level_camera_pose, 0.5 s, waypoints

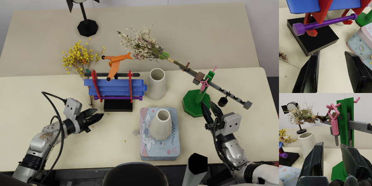R 209 690 317, -33 0 94, 93 17 33, 22. L -149 771 323, 70 40 59, 71 -39 -59, 32. Camera 864, 0 89 46, 100 1 0
R552672329467500594593517533022 L463693331570540559571461441032

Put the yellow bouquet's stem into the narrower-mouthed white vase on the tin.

R552672329467500594593517533023 L438699350533547582586449495032
